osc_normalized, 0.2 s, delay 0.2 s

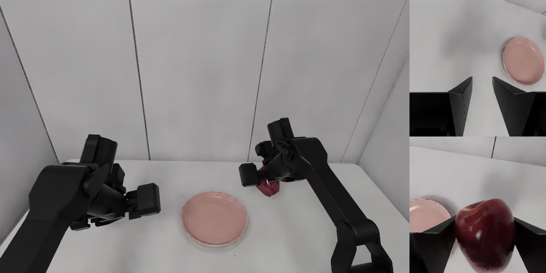R 524 -154 114, 54 10 -83, 18 -98 -1, 63. L 354 211 156, 50 -16 -85, 8 -97 23, 30. Camera -27 49 617, 84 -2 -54, -1 -100 3

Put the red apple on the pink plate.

[-0.179, 0.431, -0.125, -0.004, -0.003, 0.238, 0.48, 0.000, 0.000, 0.000, 0.000, 0.000, 0.000, 0.29]
